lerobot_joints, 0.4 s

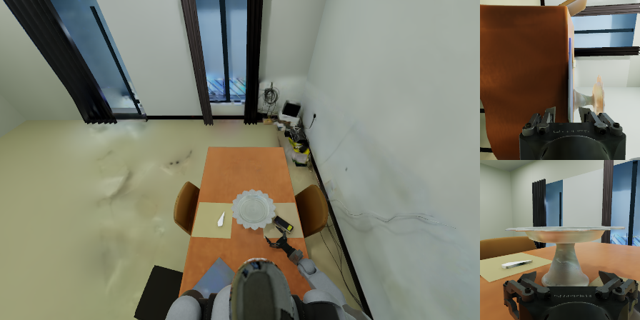R joints -77 46 0 91 33 26 -16, 459 -143 93, 77 64 -4, 64 -77 1, 101. L joints -47 76 151 -73 -91 5 76, 45 251 -1, 96 -26 -10, 10 -2 99, 40. Camera -54 36 1300, 70 2 -72, 2 -100 -1
{"right_j1.pos": -76.8, "right_j2.pos": 46.2, "right_j3.pos": 0.3, "right_j4.pos": 91.0, "right_j5.pos": 32.9, "right_j6.pos": 26.3, "right_j7.pos": -15.6, "right_grip.pos": 99, "left_j1.pos": -47.4, "left_j2.pos": 75.9, "left_j3.pos": 150.6, "left_j4.pos": -73.5, "left_j5.pos": -90.8, "left_j6.pos": 5.1, "left_j7.pos": 76.1, "left_grip.pos": 39}

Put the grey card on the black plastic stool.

{"right_j1.pos": -76.8, "right_j2.pos": 46.2, "right_j3.pos": 0.3, "right_j4.pos": 91.0, "right_j5.pos": 32.9, "right_j6.pos": 26.3, "right_j7.pos": -15.6, "right_grip.pos": 100, "left_j1.pos": -48.6, "left_j2.pos": 76.9, "left_j3.pos": 149.8, "left_j4.pos": -75.5, "left_j5.pos": -89.8, "left_j6.pos": 5.8, "left_j7.pos": 73.7, "left_grip.pos": 0}
